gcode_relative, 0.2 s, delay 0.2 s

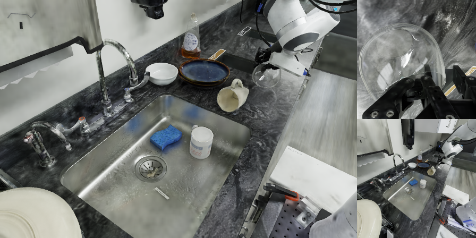R 454 -496 89, 53 -24 -81, 79 49 36, 35. Camera 202 447 554, 43 -62 -65, -79 -60 5

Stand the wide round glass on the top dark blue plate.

G91 G1 X0.5 Y-0.2 Z0.1 A0.0 B-0.2 C0.0 S0.0
